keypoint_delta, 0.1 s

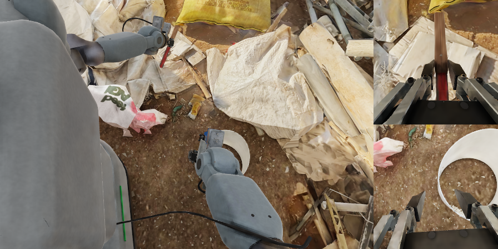R 51 869 342, -7 89 44, 98 14 -11, 55. L -81 941 959, 20 72 67, 96 -1 -28, 23. Camera 1008, 0 88 47, 100 0 0

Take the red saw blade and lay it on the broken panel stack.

R500500500496499501505500500 L499509504477500507522500493
